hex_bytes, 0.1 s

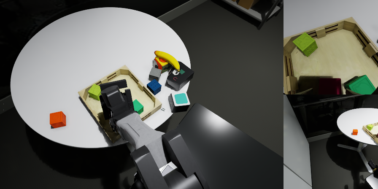R -93 691 341, -20 68 71, 97 1 26, 67. Camera 767, 1 86 51, 100 -1 0

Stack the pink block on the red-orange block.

7C18058247F97D97F9128
